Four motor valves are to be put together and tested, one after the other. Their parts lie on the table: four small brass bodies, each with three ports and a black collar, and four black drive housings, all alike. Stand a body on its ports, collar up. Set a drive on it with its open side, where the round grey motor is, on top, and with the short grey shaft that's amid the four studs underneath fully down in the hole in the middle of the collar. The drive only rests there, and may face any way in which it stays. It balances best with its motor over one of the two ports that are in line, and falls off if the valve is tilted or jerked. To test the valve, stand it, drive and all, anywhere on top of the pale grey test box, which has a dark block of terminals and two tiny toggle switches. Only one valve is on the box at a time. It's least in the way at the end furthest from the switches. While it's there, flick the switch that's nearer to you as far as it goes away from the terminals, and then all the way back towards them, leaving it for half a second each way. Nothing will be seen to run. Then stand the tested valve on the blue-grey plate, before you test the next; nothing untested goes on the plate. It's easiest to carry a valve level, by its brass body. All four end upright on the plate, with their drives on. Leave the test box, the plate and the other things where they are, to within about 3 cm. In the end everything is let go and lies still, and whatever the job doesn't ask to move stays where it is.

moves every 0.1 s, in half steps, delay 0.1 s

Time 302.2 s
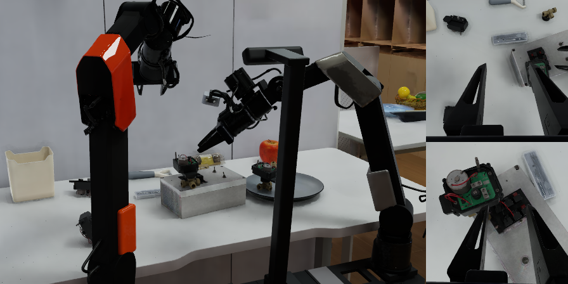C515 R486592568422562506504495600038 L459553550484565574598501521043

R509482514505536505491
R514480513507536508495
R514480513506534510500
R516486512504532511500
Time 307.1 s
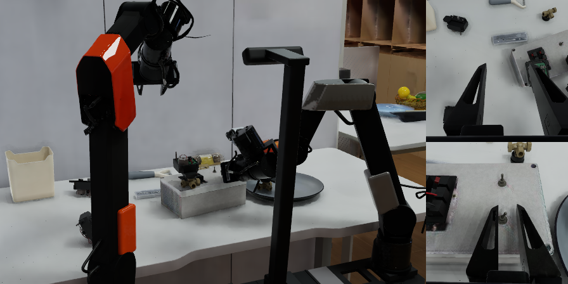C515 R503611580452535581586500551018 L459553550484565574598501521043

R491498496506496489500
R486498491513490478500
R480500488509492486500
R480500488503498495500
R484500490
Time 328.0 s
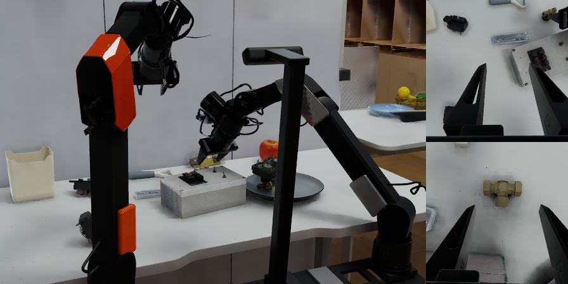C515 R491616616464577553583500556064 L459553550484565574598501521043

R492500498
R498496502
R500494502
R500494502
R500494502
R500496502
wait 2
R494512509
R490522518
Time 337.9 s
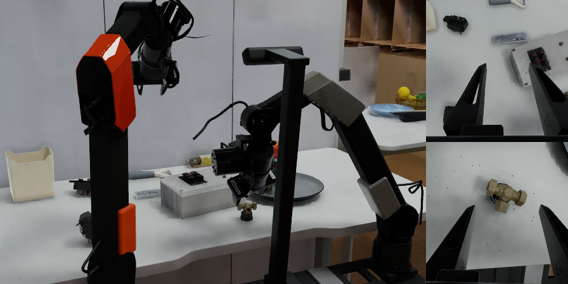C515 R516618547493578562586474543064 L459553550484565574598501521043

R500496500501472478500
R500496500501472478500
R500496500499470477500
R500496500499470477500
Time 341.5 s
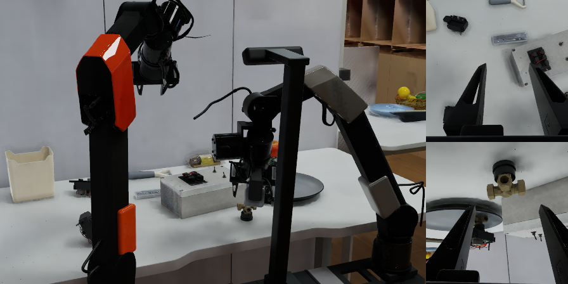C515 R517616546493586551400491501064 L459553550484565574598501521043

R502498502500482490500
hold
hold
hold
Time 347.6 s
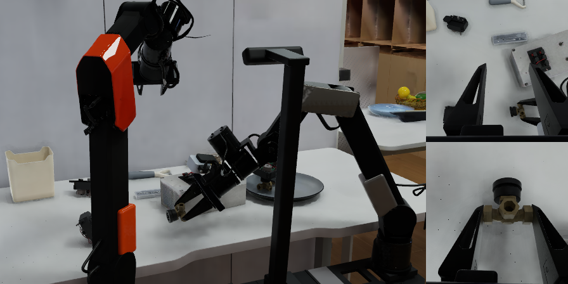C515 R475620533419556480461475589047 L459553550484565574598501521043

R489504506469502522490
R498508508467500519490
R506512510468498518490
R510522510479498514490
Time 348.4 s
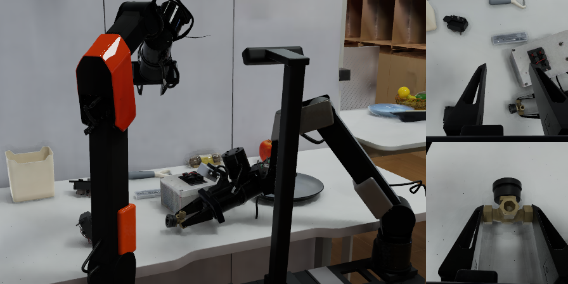C515 R475626534412531465463499593047 L459553550484565574598501521043

R500514502
R500512502
R500510502
R500506502
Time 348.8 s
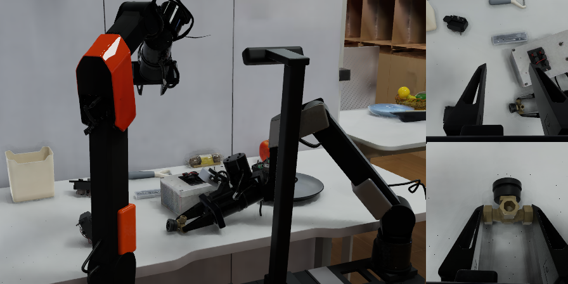C515 R476629534411530465463500593047 L459553550484565574598501521043

R500504502
R500502500500500502508
R500502502
R500502502500500500518
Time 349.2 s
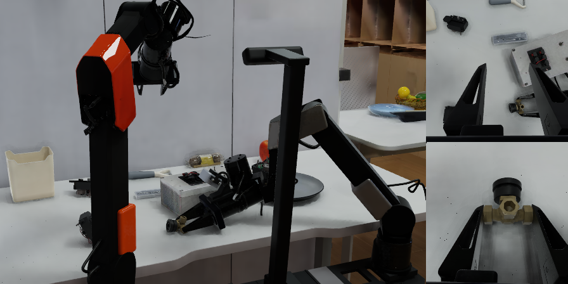C515 R476629534411528465463499593047 L459553550484565574598501521043

R500502500498500500518
R500502500498500500511
hold
R500504500
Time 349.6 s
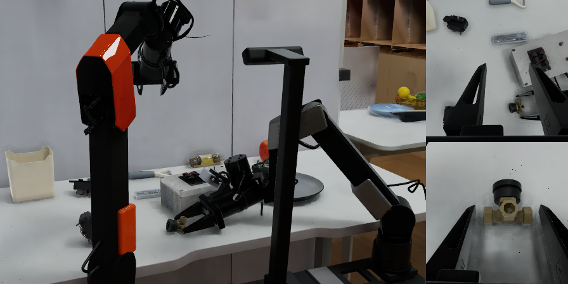C515 R476629534411528465463499593063 L459553550484565574598501521043

hold
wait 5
L505522505497490485500
L510544508492482472500
L511558506486480470500
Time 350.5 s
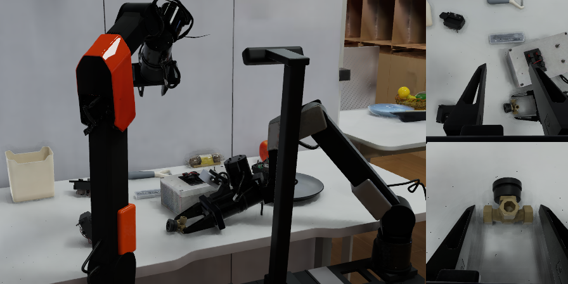C515 R476629534411528465463500593063 L460554550485565574597496523043

L505558505486478470500
L507558506484478470500
L505560503484476472500
R524492511 L503558503485474474500
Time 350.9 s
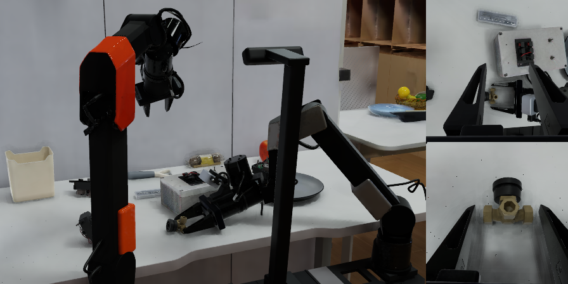C515 R476629534411528465463500593063 L463566551491575565588476540043

R547486520 L504560501483474474500
R549460531500510498500 L502552498485478476500
R536438530499520496500 L500546498488480481500
R527426526499522496500 L500540498489482483500
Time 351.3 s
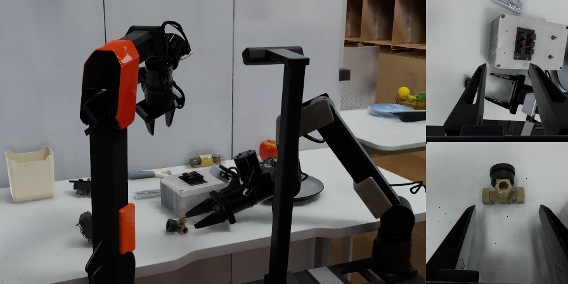C515 R483626539410530468467502594063 L464576551495582556575465557043

R528426522499524496500 L501538494489482483500
R530428523499526494500 L501538494489480483500
R531428519499524494500 L501538494489482483500
R537430518499524496500 L499536494487482483500
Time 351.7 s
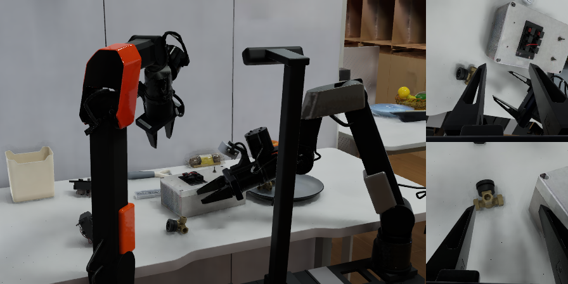C515 R488613544408535484485504599063 L465583550499587550562461568043

R541430519500526498500 L500536492487478485500
R543436520500526498500 L500536492489480485500
R548444523500526498500 L502540490487480485500
R553448528500528498500 L499540487485476483500
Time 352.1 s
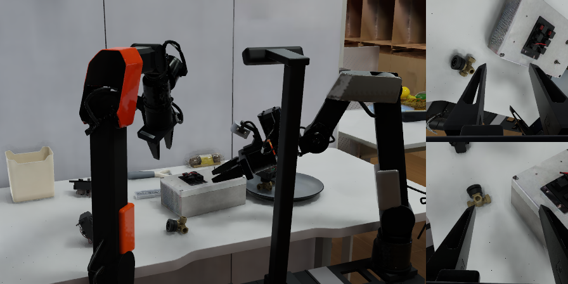C515 R495604548408538499502505600063 L466589548502590544549460577043

R545458526500524500500 L500534490489480485500
R547464531500526500500 L498536489486480487500
R553472540500532498500 L501538486485476484500
R542476532502524498500 L498532489488480487500
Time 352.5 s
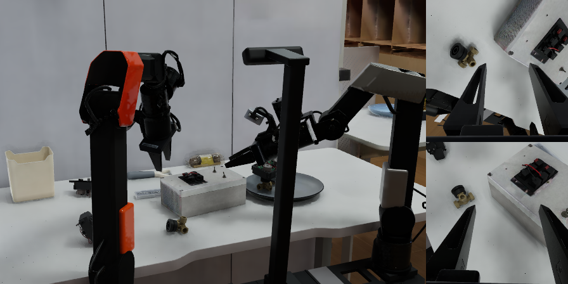C515 R505596555411541519523506597063 L466596546507593536530463588043

R541480538504526501500 L499534487488480487500
R547486549502534500500 L499538484485474484500
R538492535502524500500 L499530485488482489500
R537496539502526500500 L499530484486480489500
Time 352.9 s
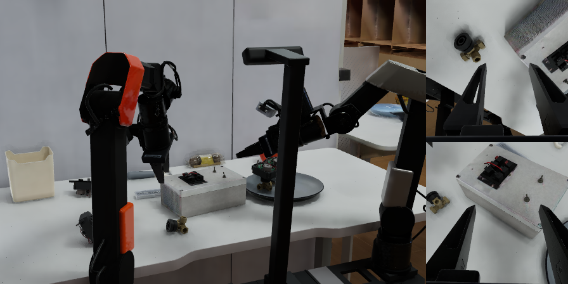C515 R513593563416540537542505591063 L467603543511595530513469594043

R544500552502534498500 L502536480483472484500
R533500538502524498500 L499528485488482489500
R530498533504524499500 L497530485488482491500
R533500538504530499500 L500530482486476487500
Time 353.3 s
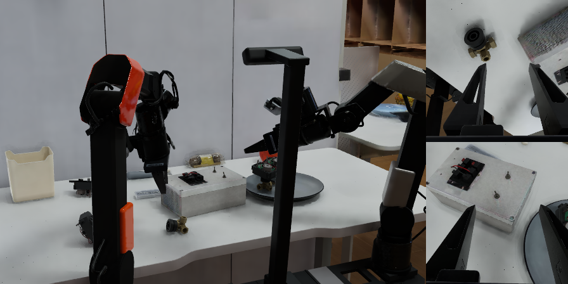C515 R520593572425540552558503581063 L467608540515596523497477597043

R527500528502524500500 L500528482486480491500
R518496522502524500500 L499526484488480491500
R516494522504526501500 L501524484488478489500
R510494519504522501500 L500526482486480491500
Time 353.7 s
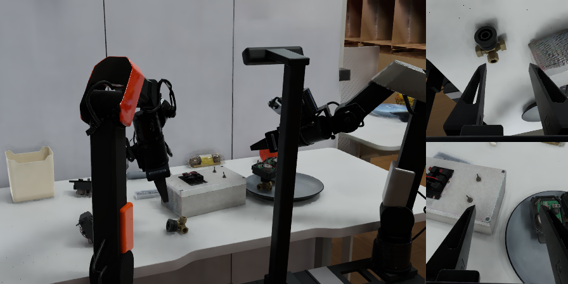C515 R525592578436539567573502568063 L468613537519597518481486597043

R504498509502512498500 L498516489491488494500
R497496503502510498500 L498512491493490496500
R494492501504512501500 L500512490493488496500
R490492500504512501500 L501514488493488494500
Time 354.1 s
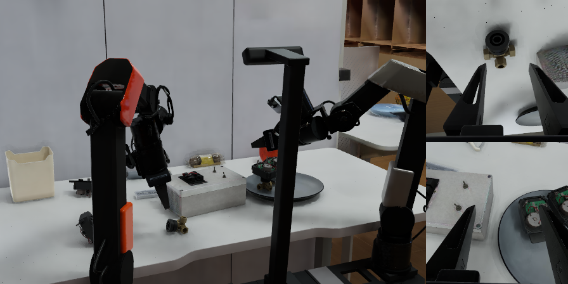C515 R526592581444537574580501560063 L468616534521597514472493596043

R490492498504512501500 L500514490493490494500
R492492498504512501500 L500514490493488494500
R492492498504510501500 L500512492493490494500
R494496499 L499508494497494497500
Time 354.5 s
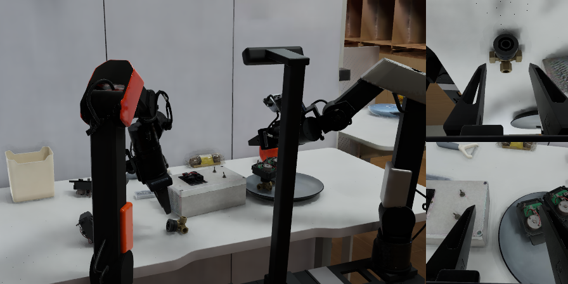C515 R525590581451535580585500552063 L468618532524596511465498594043

R497498497 L498504498
hold
hold
hold
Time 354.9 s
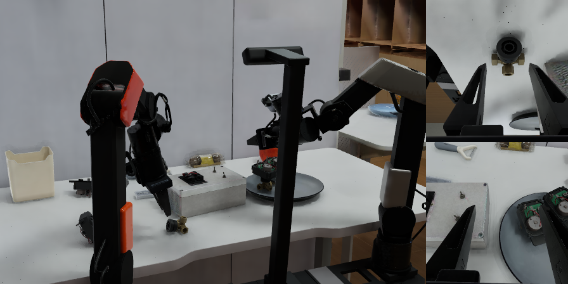C515 R524590581452535581586500551063 L468619531525596510463500593043

hold
L501516504
L505530507
L505534503
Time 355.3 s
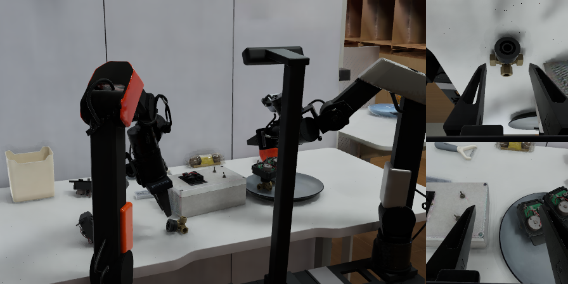C515 R524590581452535581586500551063 L468620532525596511463499593043

L504532501
L504520501
L504518501
L506518501
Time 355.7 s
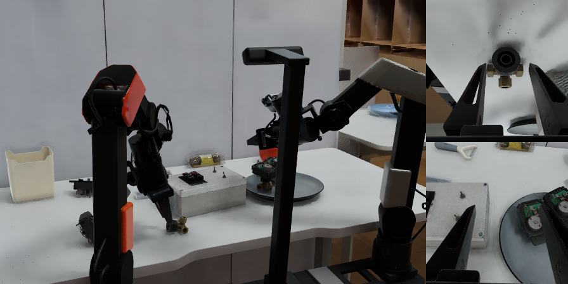C515 R524590581452535581586500551063 L469625533525596512462499593043

L506520499
L504518499
L504518499
L504516499
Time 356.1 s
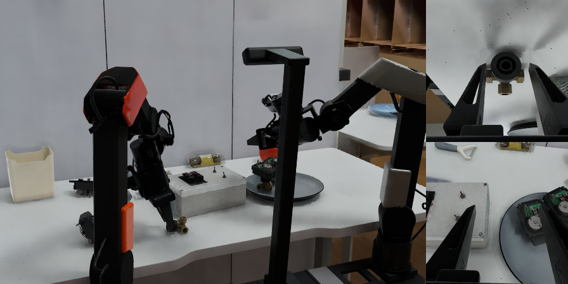C515 R524590581452535581586500551063 L469628533525596512462499593043

L505510497498500500493
L502506498498500500493
hold
hold
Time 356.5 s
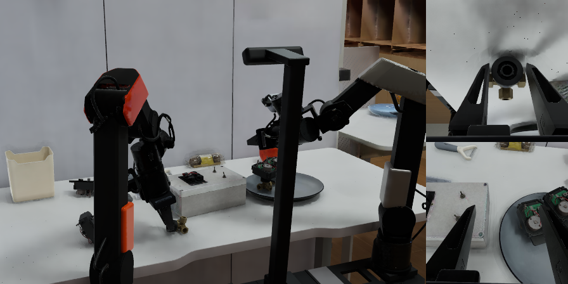C515 R524590581452535581586500551063 L470629533525596511462499592037

hold
hold
L502500500500500500479
L502500498500500500479
L500500500500500500487
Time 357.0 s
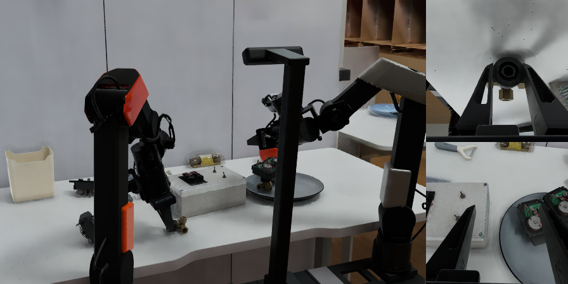C515 R524590581452535581586500551063 L470629533525596511462499592029

L500500500500500500487
L500500500500500500487
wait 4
L501474504502504502490
L500450510503506505490
L500422529512516513490
L497406540519526518490
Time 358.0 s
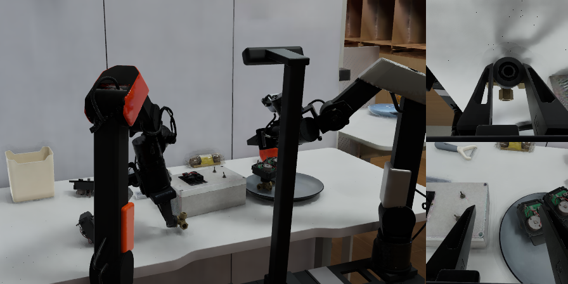C515 R524590581452535581586500551064 L470625534522597509465499594030

L501410541520530521490
L500422539520528521490
L501440533518528522490
L501448531516528522490
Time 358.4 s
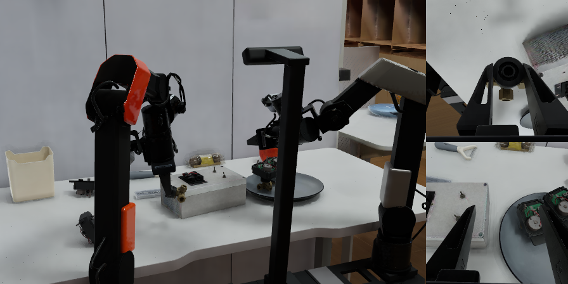C515 R524590581452535581586500551064 L469609541510598518486484598030

L502458527516530522490
L502466529518530522490
L503472525516528522490
L505476524516528522490
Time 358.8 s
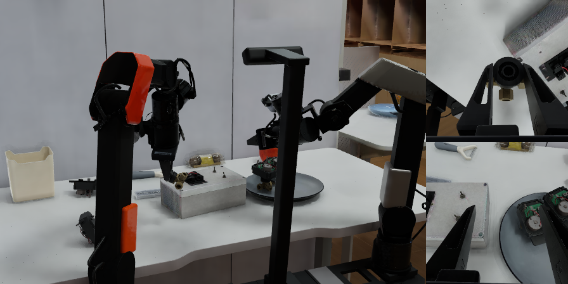C515 R524590581452535581586500551064 L469603545501597526507474596030

L507480524518528522490
L509482526518528520490
L509484524518528522490
L507486522518528522490
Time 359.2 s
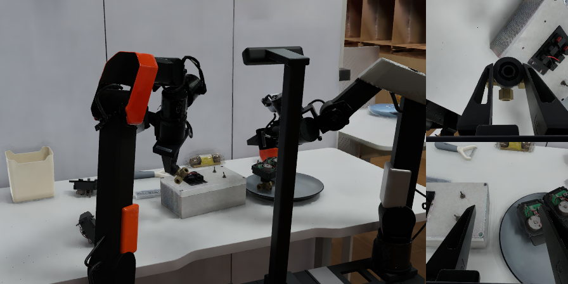C515 R524590581452535581586500551064 L470599551491592538534467588030

L510490521518528522490
L510488521520526523490
L510488519519524525490
L513486517519524525490
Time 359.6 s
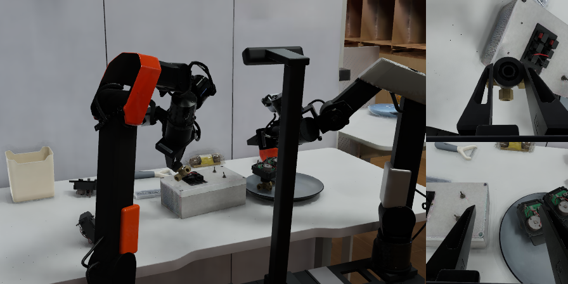C515 R524590581452535581586500551064 L472598555484585551556465575030

L515486516517524526490
L515486516517524526490
L515486514517524526490
L515486514519522527490
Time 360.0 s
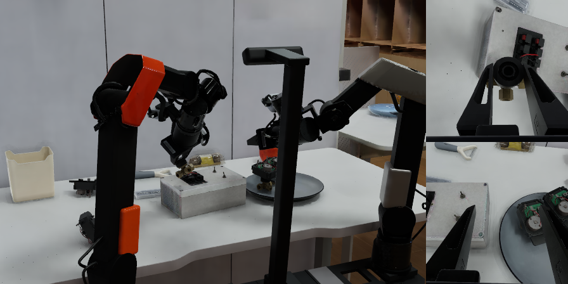C515 R524590581452535581586500551064 L474596558479576561572470562030

L516486512518520529490
L516488510518518529490
L519494508516518530490
L521496509516518530490
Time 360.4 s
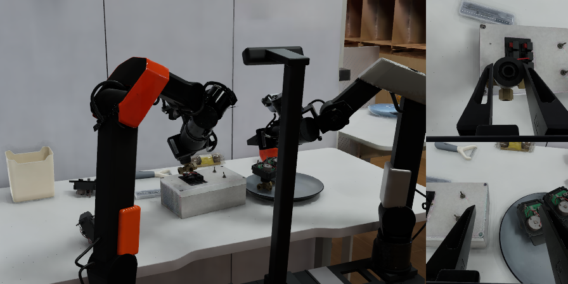C515 R524590581452535581586500551064 L477595561474563574587483546030

L515508505512512521490
L508518500508504512490
L502520498504502509490
L502514500505502507490
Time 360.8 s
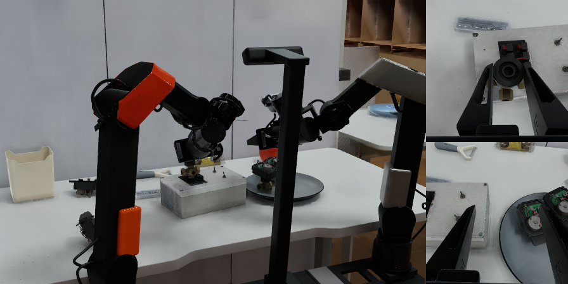C515 R524590581452535581586500551064 L480596562472554579592491538030

L500512502505502507490
L500510502505502507490
L500512500503500505490
L500510500503500505490
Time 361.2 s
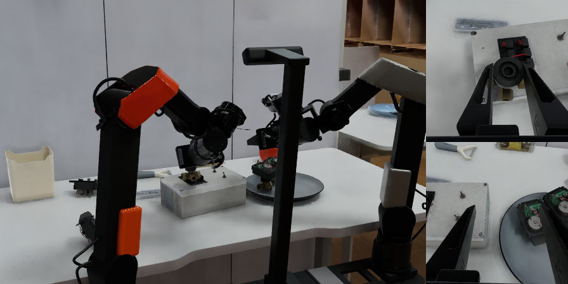C515 R524590581452535581586500551064 L481600562472551581593495536030

hold
hold
L498494502
L500494502
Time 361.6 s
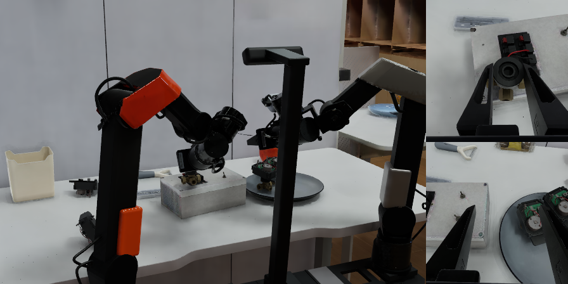C515 R524590581452535581586500551064 L481602562471551581594497535030

L500494502
L500496502
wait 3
L498504502
L496510501
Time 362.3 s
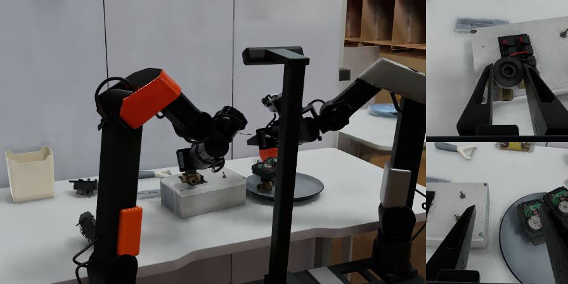C515 R524590581452535581586500551064 L481601562471550582593497536030

L496514501
L496518499
L496518499
L496514499
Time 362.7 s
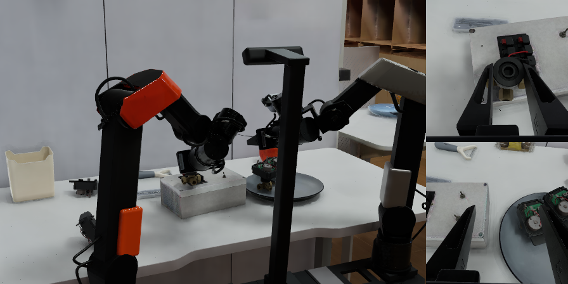C515 R524590581452535581586500551064 L481602563471549582593496535030

L496512499
L498510502
L498508502
L496506499500500500515
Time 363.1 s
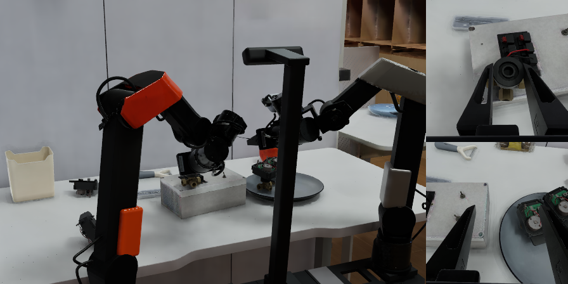C515 R524590581452535581586500551064 L481603562471549582593496535030

L496506499500500500515
L496506499498500500512
L498506500
L498504498
